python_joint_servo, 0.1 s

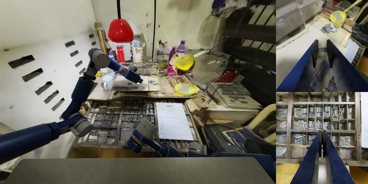R joints -71 114 27 -98 -27 110 54, 400 8 -60, 58 -1 -82, -3 -100 -1, 1. L joints -140 -110 123 -88 -24 92 -1, 622 -12 163, 40 -60 -69, -80 -60 6, 18. Torso joints 385. Base. Head 0 42. Camera 113 -2 513, 75 0 -66, 0 -100 -1
right.servo_j([-1.240, 1.986, 0.470, -1.712, -0.479, 1.925, 0.950])
right.gripper.move(0.001)
left.servo_j([-2.449, -1.925, 2.141, -1.535, -0.417, 1.606, -0.016])
left.gripper.move(0.018)
torso.move(0.385)
base.move(0.000, 0.000, 0.000)
head.move(0.000, 0.731)

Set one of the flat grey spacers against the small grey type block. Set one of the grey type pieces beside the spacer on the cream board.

right.servo_j([-1.238, 1.983, 0.480, -1.732, -0.475, 1.947, 0.944])
right.gripper.move(0.000)
left.servo_j([-2.481, -1.893, 2.093, -1.488, -0.511, 1.596, 0.091])
left.gripper.move(0.015)
